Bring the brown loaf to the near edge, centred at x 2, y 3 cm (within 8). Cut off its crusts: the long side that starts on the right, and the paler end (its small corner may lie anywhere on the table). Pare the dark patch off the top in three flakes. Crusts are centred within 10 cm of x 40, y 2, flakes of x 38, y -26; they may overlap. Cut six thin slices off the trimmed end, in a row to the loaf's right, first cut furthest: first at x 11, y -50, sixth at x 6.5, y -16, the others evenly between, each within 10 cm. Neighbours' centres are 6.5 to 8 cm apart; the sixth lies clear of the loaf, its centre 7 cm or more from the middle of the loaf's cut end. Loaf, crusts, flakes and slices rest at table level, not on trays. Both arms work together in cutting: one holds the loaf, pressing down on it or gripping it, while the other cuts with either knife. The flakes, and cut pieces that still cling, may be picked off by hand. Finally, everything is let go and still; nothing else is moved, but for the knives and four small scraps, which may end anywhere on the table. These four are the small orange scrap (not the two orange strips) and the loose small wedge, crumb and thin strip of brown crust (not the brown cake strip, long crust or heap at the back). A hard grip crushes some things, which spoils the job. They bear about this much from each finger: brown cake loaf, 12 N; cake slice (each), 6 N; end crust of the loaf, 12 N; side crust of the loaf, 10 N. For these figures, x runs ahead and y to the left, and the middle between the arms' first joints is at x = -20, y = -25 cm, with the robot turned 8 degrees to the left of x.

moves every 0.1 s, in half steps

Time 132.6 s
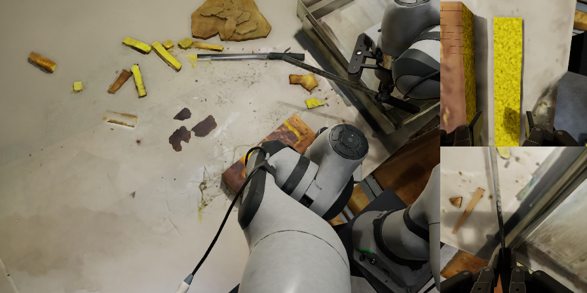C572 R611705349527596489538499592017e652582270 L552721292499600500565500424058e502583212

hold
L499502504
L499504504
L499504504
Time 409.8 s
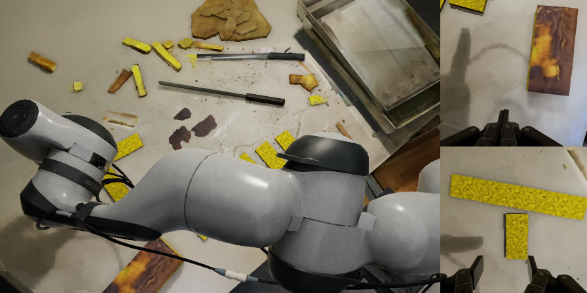C572 R419708296499600495577504563060e532614262 L408691223509598514582501442001e468579125

R518484509511500495500
R517500511511500495500
R518502512511500495500
R518502512511500495500
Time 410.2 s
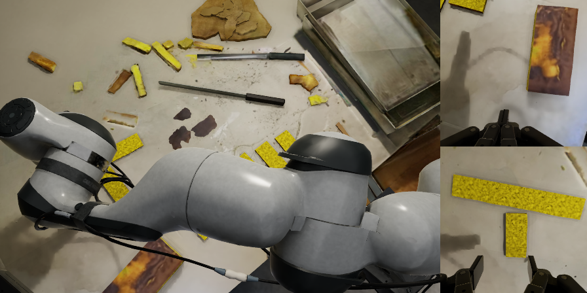C572 R420707296499600496577503564060e532613262 L408691223509598514582501442001e468579125

R515500510508500496500
R511500505507502497500
R508498503
R504496501
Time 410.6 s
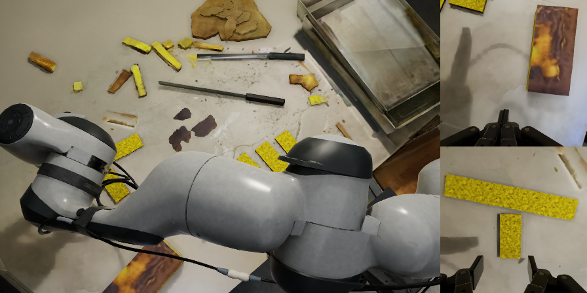C572 R421708297501600500577499564060e532613261 L408691223509598514582501442001e468579125

R503494499
R500494500
R500494500
hold
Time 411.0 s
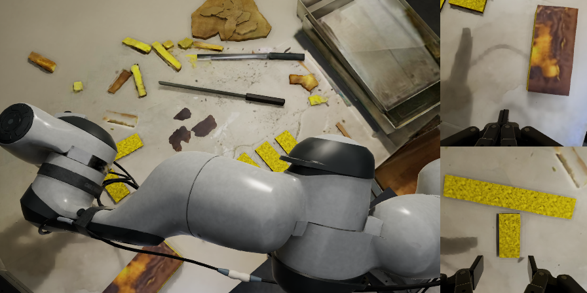C572 R422707297501600500577499563060e533613261 L408691223509598514582501442001e468579125

hold
R498502496
R498504496
R498502496
